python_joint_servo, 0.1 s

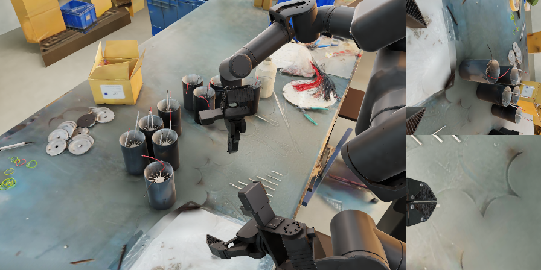R joints 94 -158 -72 -81 -125 61 -35, 411 -72 50, 1 0 -100, 69 -72 0, 2. L joints 57 9 45 -161 24 49 -36, 260 316 210, 76 -26 -60, -31 -95 3, 108. Camera 91 702 881, 37 -64 -68, -87 -50 0
right.servo_j([1.638, -2.763, -1.252, -1.405, -2.180, 1.058, -0.618])
right.gripper.move(0.002)
left.servo_j([0.989, 0.150, 0.791, -2.811, 0.418, 0.853, -0.626])
left.gripper.move(0.108)

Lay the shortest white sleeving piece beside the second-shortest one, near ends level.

right.servo_j([1.696, -2.588, -1.261, -1.686, -2.434, 0.814, -0.947])
right.gripper.move(0.000)
